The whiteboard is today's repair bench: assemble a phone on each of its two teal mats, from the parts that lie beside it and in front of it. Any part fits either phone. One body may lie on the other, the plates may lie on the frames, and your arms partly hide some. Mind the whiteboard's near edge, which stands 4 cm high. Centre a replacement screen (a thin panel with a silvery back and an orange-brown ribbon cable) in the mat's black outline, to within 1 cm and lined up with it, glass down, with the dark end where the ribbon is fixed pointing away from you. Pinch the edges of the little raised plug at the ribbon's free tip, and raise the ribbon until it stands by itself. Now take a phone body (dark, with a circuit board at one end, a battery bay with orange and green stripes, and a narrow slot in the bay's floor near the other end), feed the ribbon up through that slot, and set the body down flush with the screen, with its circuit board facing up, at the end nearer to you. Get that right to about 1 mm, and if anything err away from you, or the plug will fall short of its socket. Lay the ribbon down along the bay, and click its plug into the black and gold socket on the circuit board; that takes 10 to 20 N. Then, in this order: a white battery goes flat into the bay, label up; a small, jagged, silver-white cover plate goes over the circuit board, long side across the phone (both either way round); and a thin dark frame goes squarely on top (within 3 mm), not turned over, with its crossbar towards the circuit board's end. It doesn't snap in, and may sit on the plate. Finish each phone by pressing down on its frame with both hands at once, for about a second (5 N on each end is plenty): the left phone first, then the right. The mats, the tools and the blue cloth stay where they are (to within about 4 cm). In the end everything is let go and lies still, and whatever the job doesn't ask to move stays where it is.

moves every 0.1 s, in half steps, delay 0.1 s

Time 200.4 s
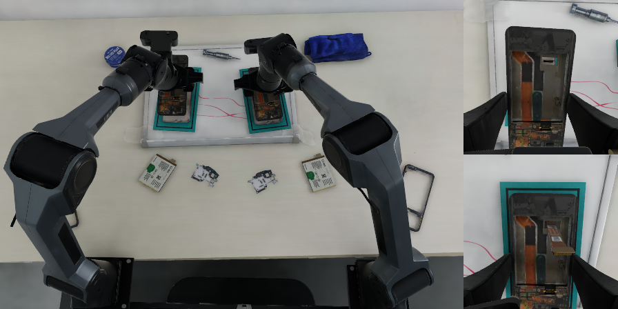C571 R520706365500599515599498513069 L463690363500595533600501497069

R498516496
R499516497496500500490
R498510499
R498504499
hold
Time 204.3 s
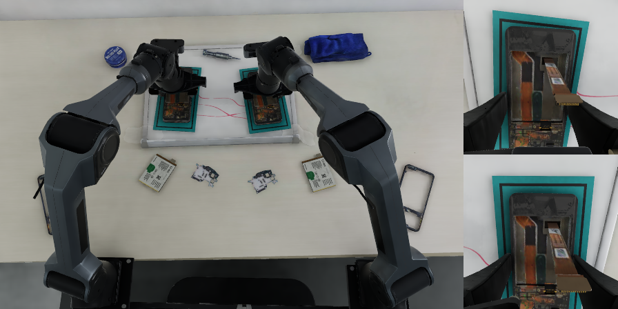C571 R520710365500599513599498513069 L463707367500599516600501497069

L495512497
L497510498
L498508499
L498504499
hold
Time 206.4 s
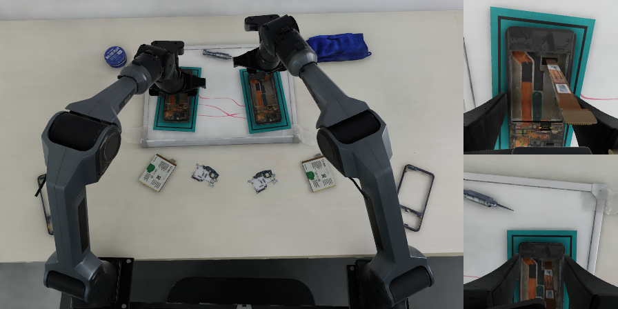C571 R519701382495596527599502512042 L463710367500599515600500497069

R509496515502500497491
R506498502500500496472
R504498500500500496474
R504498500500498496488
R503498499
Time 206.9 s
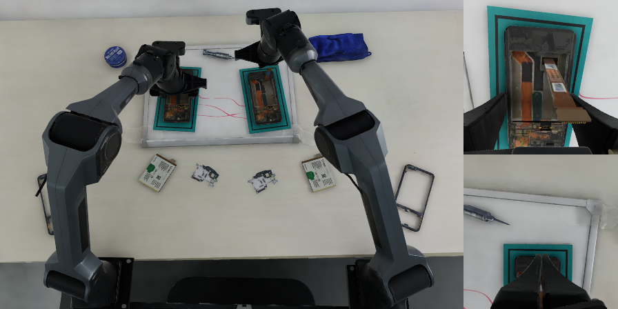C571 R520701386495595530599502512000 L463710367500599515600500497069

hold
hold
hold
hold
R498508480494500498500
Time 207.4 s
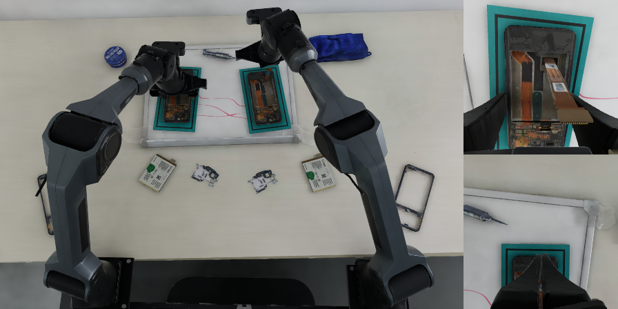C571 R520701386496595530599500513000 L463710367500599515600500497069

R500516462488500497500
R503520447483500496500
R503514447482500498500
R499502464488502500500
R498502470492502502500
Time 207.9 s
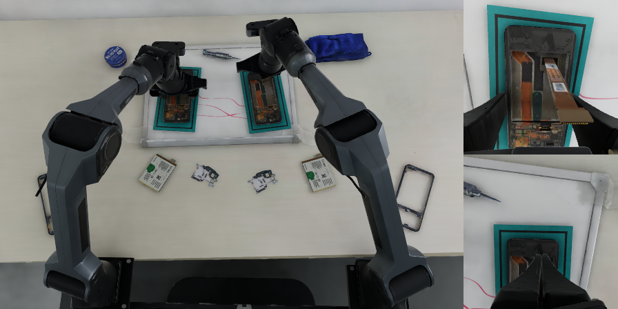C571 R521706379499598522599498514000 L463710367500599515600500497069

R498504473492502502500
R499504476493502503500
R495506485495502504500
R494508491
R493506496
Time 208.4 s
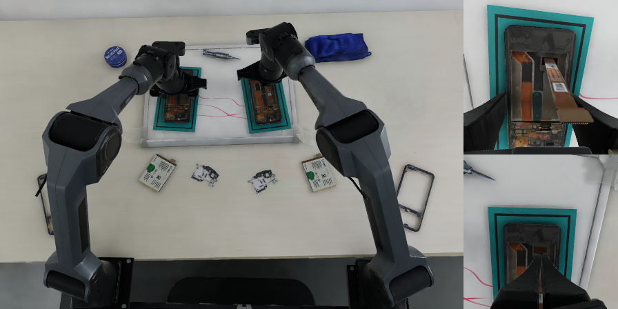C571 R522708374501599515599497514000 L463710367500599515600500497069

R492512497
R492514497
R493514500
R493510500
R493508500
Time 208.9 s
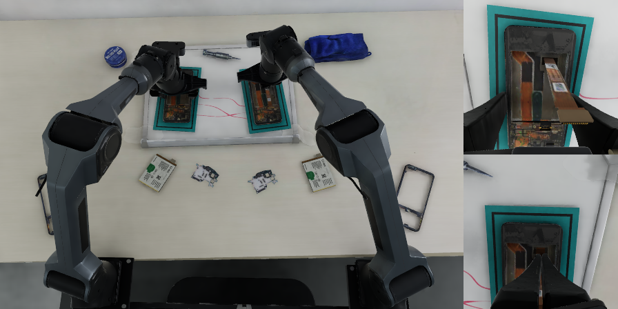C571 R522710373501599516599497515000 L463710367500599515600500497069

R492506497
R492506497
R492506497
R494506498
R497506498
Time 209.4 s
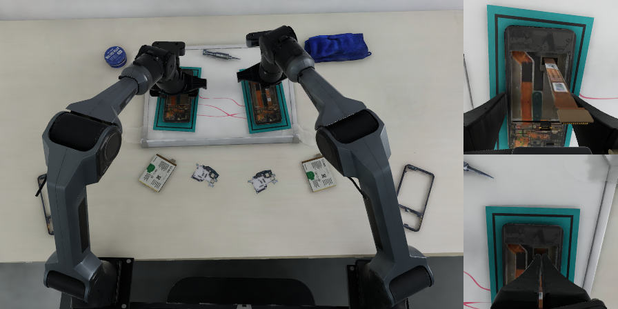C571 R522710374500599516599498515000 L463710367500599515600500497069

R497504498
hold
hold
hold
hold
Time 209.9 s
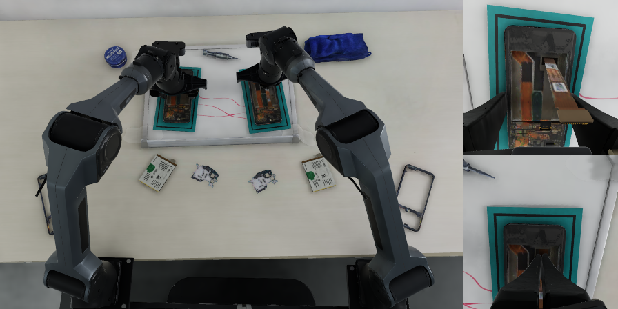C571 R521710373499599516599499514000 L463710367500599515600500497069

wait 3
R502474497 L497500501
R502446494 L496500502
R505448463494500498500 L496498502
R508450439489500498500 L495500504
R509462442491500499500 L493500503
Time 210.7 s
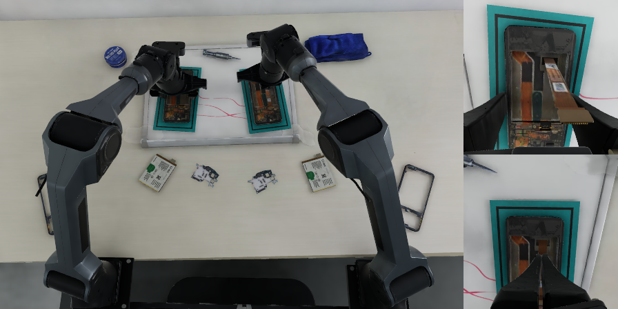C571 R522707370499599513599499513000 L463710367500599515600500497069

R507480445491500499500 L495498504
R508488450492500497500 L495498504
R505490458494498498500 L493500503
R504488472 L496500502
R501492487 L496498502
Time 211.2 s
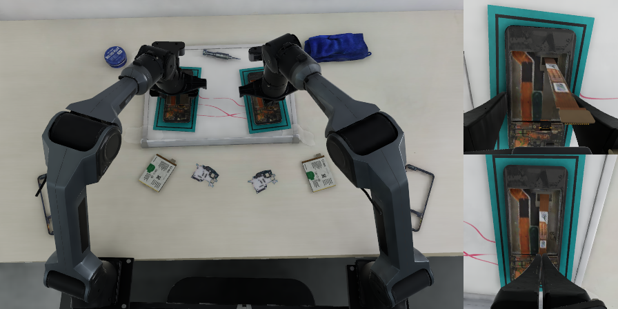C571 R523706357501600504599498514000 L463710367500599515600500497069

R499498497
R500500504
R498502506
R497502508
R498504506
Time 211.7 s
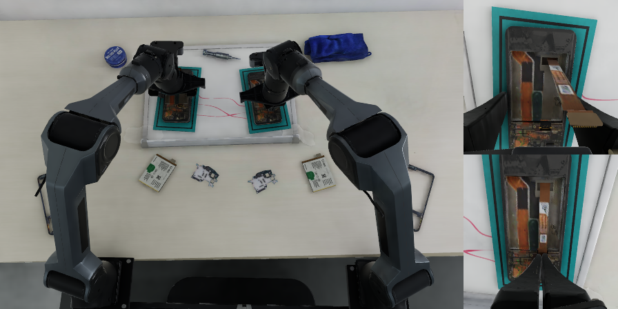C571 R524708356501600504599499514000 L462710367500599515600500498069

R500506507
R501504506
R501500506
hold
R501498503
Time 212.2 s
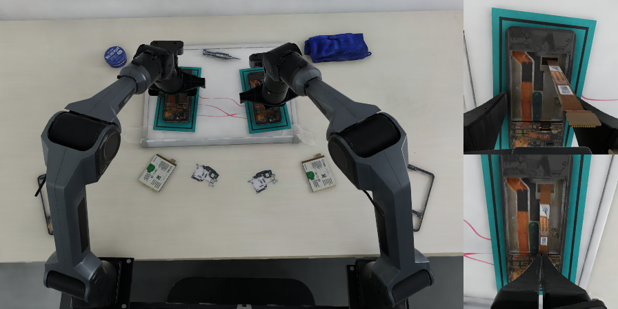C571 R523709356500600505599499514000 L462710367500599515600500497069

R501498503
R501498503
R501498503
R501498503
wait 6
R507520485490500496500 L504500498
R516542467484502492500 L507500497
R515540469485502493500 L506502499
R519554460479502492500 L506502499
R525568450476502489500 L506500499
R528576442473502487500 L506502499
R528574442473500487500 L506502499
R530580438471502486500 L504502498
R532588435469502485500
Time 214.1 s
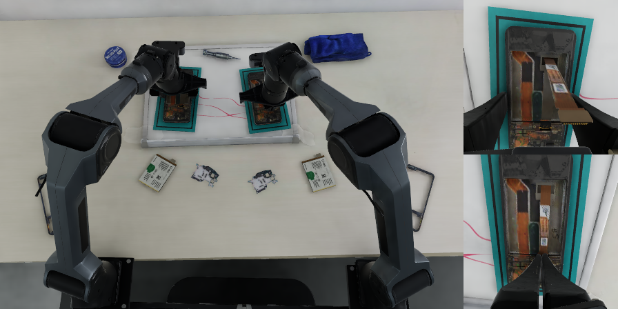C571 R523709356500600505599499514000 L463710367500599515600500497069

R534592432467502484500
R536594428465502485500
R538596425463502484500
R538600422463502484500
R540604419461500483500
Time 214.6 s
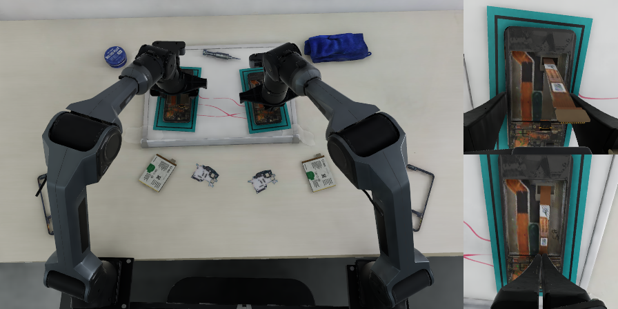C571 R523710356500600505599499513000 L463710367500599515600500497069

R539608416460500481500
R539606416460500481500
R541606417460502481500
R541606417461502483500
R541606417461502483500
R541606417460502481500
R539606416461502483500
R539606416461500483500
R541606417461500483500
R532582435469500485500 L497500501
R523560453479500489500
R518546464484500492500 L496500502
R510524480490502496500 L494500501
R504504498498502499500 L493500503
R500492507503500502500 L493500503
R501476506 L495498504
R503458502 L495498504
R504462500 L493500503
R512458503502502501500 L495500504
R521460508504502500500 L496498502
R519468507
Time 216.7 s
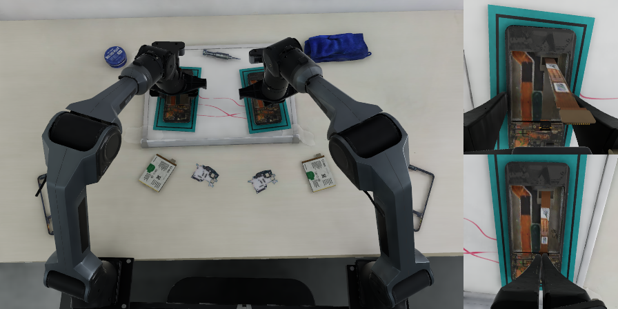C571 R523706357500600506599499513000 L463710367500599515600500497069

R522470510504500500540
R522472510506498499540
R524472511506498499540
R520478506504500500540
R519480503503500499531
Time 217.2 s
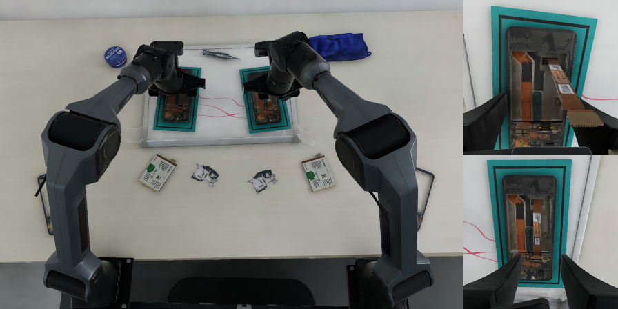C571 R526702359499600509599500512053 L462710367500599515600500497069

R521482504504498498515
R520480506
R522480507506498499500
R520482506
R517484504
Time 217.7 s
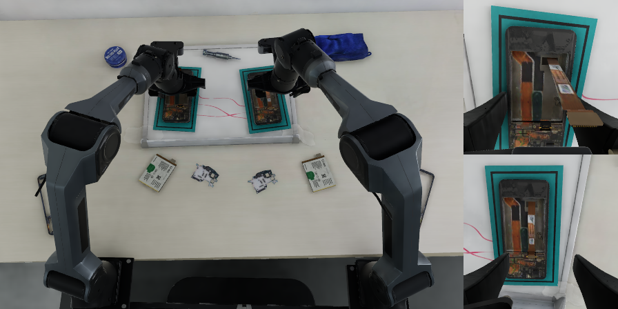C571 R527700360499599510599500512076 L462710367500599515600500497069

R512488503
R511490502
R510490504
R510490504
R508492503
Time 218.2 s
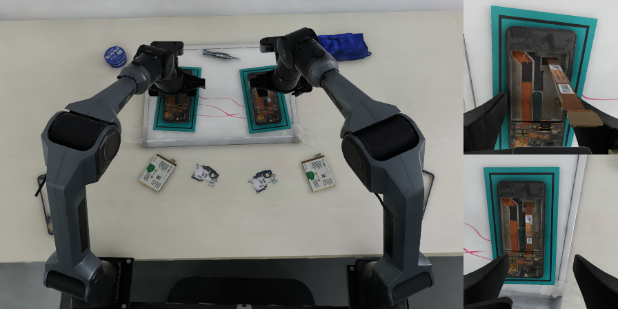C571 R529699360499599511599500513076 L462710367500599515600500497069

R506496502
hold
hold
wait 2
R511500471500498500500 L502500501
R524502444498494499500
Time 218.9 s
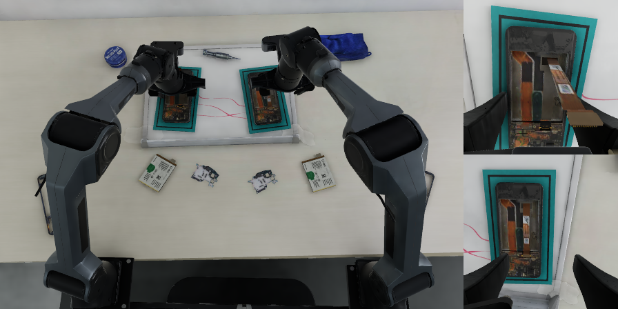C571 R530698361499599512599499513076 L462710367500599515600500497069

R532502428498492499500 L503500499
R521502452
R521502452502494501500
R527502443501494503500 L504500500
R533502429499492502500 L504500500
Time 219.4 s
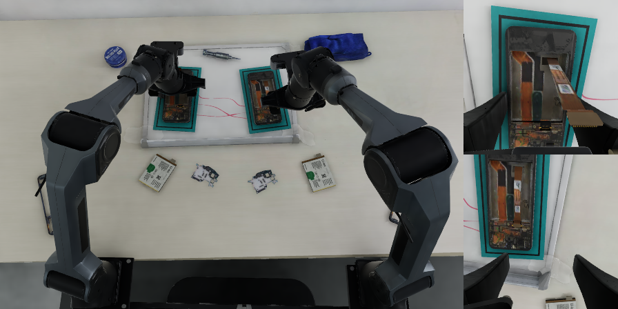C571 R536698348499599511598498518076 L462710367500599515600500497069

R519502451 L504500500
R518502450499496502500
R521502440501496503500
R528504426499494502500
R519504448
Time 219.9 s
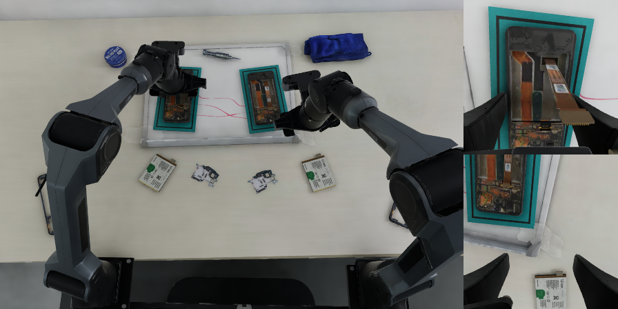C571 R542698335500599511597498523076 L463710367500599515600500497069

R519504448499496502500
R523502441499496502500
R527504432498494503500
R519504448
R513504456
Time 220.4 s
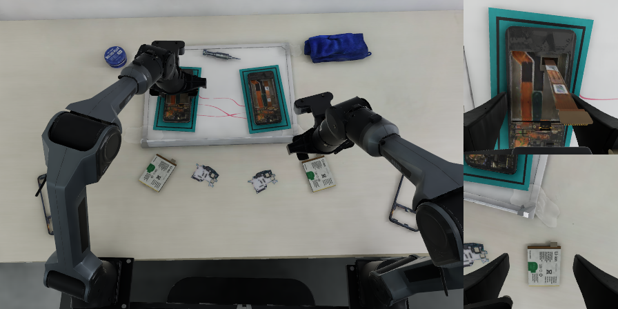C571 R548698322499599511596498528076 L463710367500599515600500497069

R512502463499498502500
R512502463
R512502467
R507504474499498502500
R506504480
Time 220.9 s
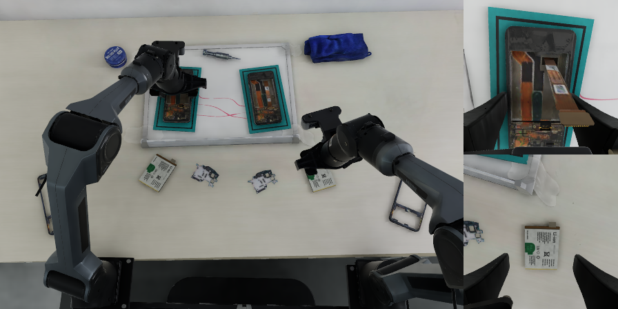C571 R552698314499599510595498530076 L463710367500599515600500497069

R505502482
R505502482
R504502483
R502504482498500503500
R500502488
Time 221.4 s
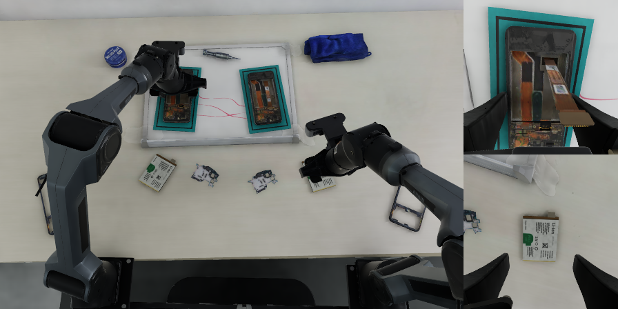C571 R553698310499599511595498531076 L463710367500599515600500497069

R498502492
R498502496
R495502497
R495502497
R495502497
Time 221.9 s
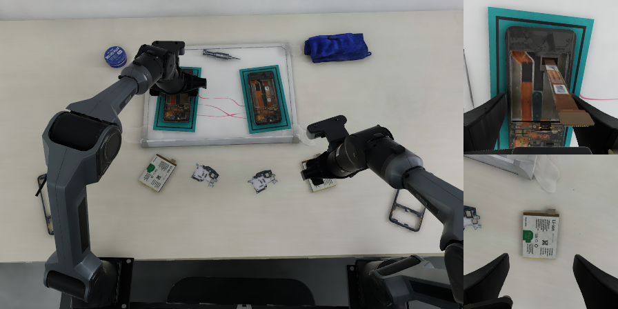C571 R554698310498599511595498532076 L463710367500599515600500497069

R497502498
hold
hold
hold
hold
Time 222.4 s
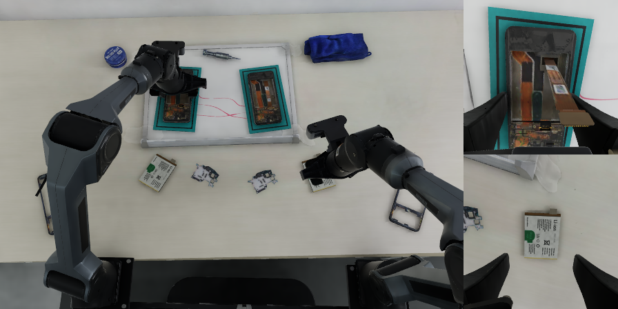C571 R553698309497599510595499531076 L463710367500599515600500497069

R496530507 L500500500502500501514
R493560515498502499500 L500500500502500501514
R490580520 L500500500500500500509
R490570515
R492554509
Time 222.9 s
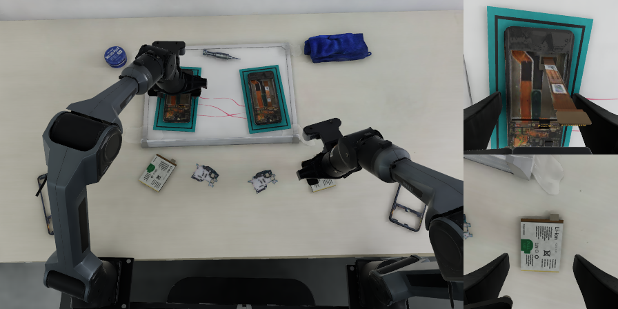C571 R553706311498599510595499531076 L463710367500599515600500497082

R495540504 L500472504504500500500
R497536501 L501442510507500500500
R498524499 L506440539509500501500
R499514497 L511450564509500501500
R499508497 L510472556
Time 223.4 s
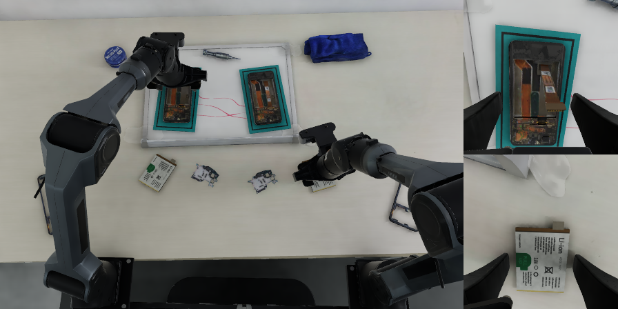C571 R552713313498599510595499531076 L464704370500598518600500497082

R499506497 L505494555502500501460
R498506496 L505502563499500502460
R499506497 L503500559499500502460
R499504497 L497500531499500502479
L492502509496500502492
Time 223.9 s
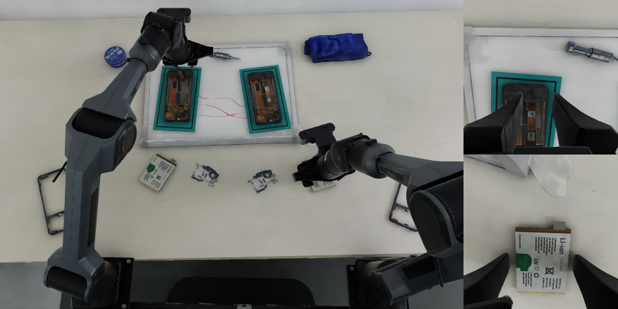C571 R552714312498599510595499531076 L468700385501597523600500497031

L490504501497500501473
L491504499497500501473
L491504499499500502488
L493504500
L494504498
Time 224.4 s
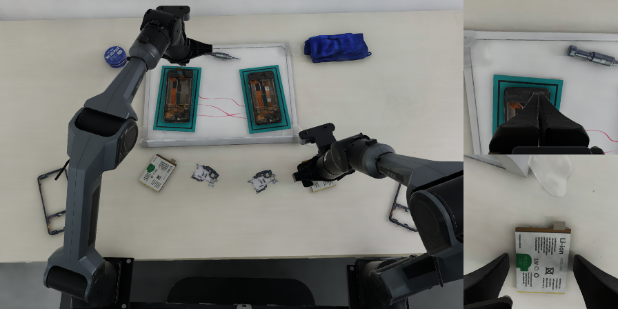C571 R552714312498599510595499531076 L467700386500597523600500498000

L494504498
L497504498
hold
L499508483496500500500
L500514467491500499500
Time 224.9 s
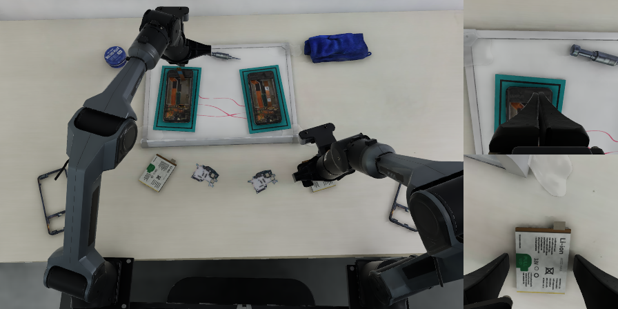C571 R552714312498599510595499531076 L466701385500598522600501498000

L501518458490500501500
L503512462494500498500
L509502475
L513502483500500496500
L516502486500500496500
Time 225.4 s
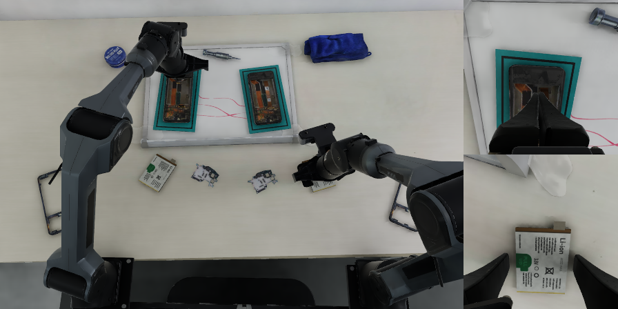C571 R552714312498599510595499531076 L464706377497599514600503497000

L515502488
L516504494
L515506498
L516504501
L515506502
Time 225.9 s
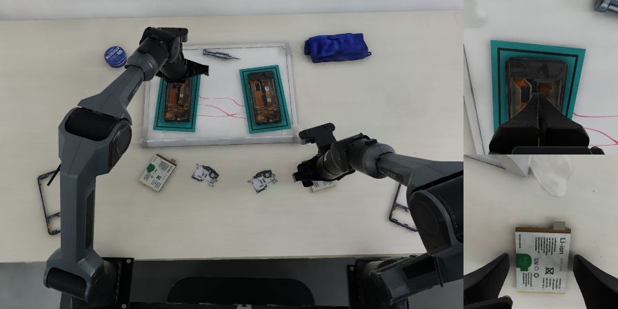C571 R552714312498599510595499531076 L464708375498599513600503497000

L515510502
L515512502
L513510501
L513508499
L513504499
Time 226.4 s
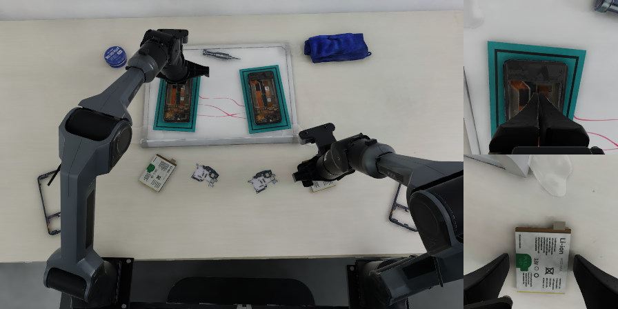C571 R552714312498599510595499530076 L464710375498599514600502497000

L513504499
L513502501
L513502501
L512502500
L509502501
L506502502
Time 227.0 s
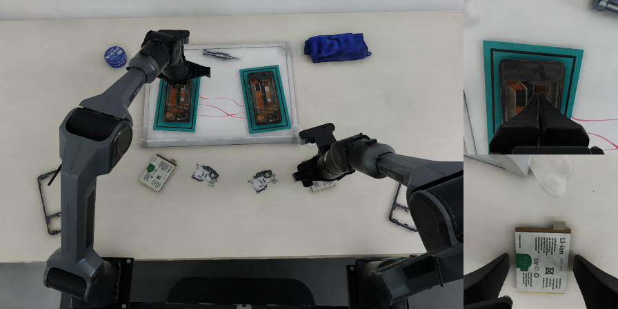C571 R552714312498599510595499530076 L465710375499599514600501497000

L503502499
hold
hold
R499502497500502500472 L499474497
R500502500500502500472 L499446494
R501502498500500500485 L498446463494500501500
